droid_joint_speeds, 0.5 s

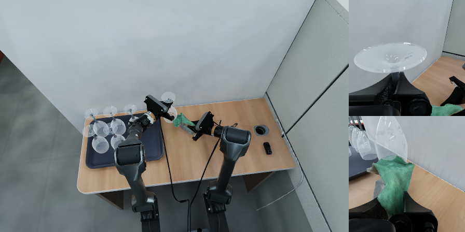R joints -24 114 -44 -85 -60 29, 384 -99 65, 57 71 -41, 78 -63 -1, 25. L joints 0 104 -55 68 -53 -43, 451 3 200, 66 -73 -18, -74 -67 -1, 7. Camera -173 26 1047, 54 -4 -84, -11 -99 -3

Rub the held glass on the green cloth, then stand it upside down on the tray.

[-0.06, -0.01, 0.03, -0.05, -0.03, -0.02, 1.00, 0.02, 0.04, -0.06, 0.07, -0.08, -0.04, 1.00]
